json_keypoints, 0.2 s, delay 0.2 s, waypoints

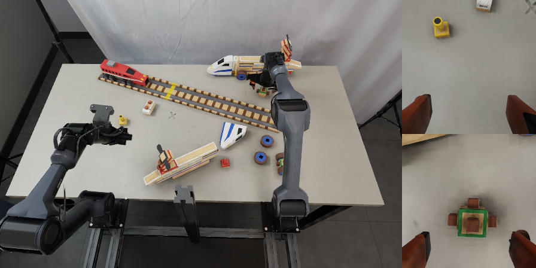R 538 -291 61, 25 -6 -97, -24 -97 0, 78. L 230 277 162, 49 -5 -87, -11 -99 -1, 71. Camera -192 -49 903, 50 3 -86, 3 -100 -2
{"right": {"points": [508.8, -284.0, 177.2, 550.3, -243.5, 61.3, 526.6, -338.2, 60.9]}, "left": {"points": [171.1, 283.1, 266.3, 225.4, 232.1, 161.9, 235.5, 322.0, 162.4]}}

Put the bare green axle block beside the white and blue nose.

{"right": {"points": [510.4, -285.2, 169.2, 552.0, -244.2, 53.5, 528.7, -339.4, 52.9]}, "left": {"points": [170.6, 283.0, 266.2, 224.7, 231.3, 161.7, 235.0, 322.7, 162.3]}}
